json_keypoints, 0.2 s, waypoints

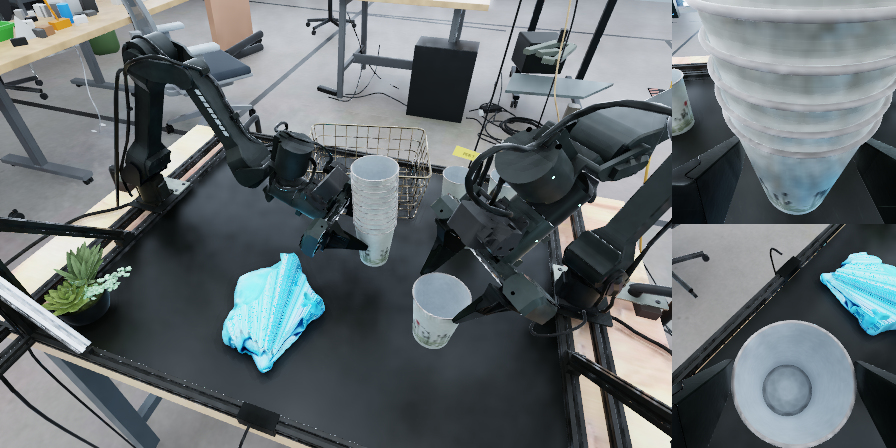R -214 -217 201, -42 53 -74, 78 62 0, 74. L -58 -78 122, -11 -95 -30, -99 11 0, 65. Camera -550 -184 593, 70 24 -67, 32 -95 0
{"right": {"points": [-164.4, -279.9, 289.9, -251.1, -245.9, 200.8, -177.3, -187.2, 201.2]}, "left": {"points": [-45.4, 35.5, 157.8, -100.6, -73.7, 122.4, -15.8, -83.2, 122.2]}}

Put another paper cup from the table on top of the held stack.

{"right": {"points": [-136.3, -277.8, 347.9, -218.6, -235.7, 258.6, -142.1, -185.2, 259.1]}, "left": {"points": [-45.3, 35.5, 157.8, -98.3, -74.0, 122.5, -17.9, -82.9, 122.2]}}
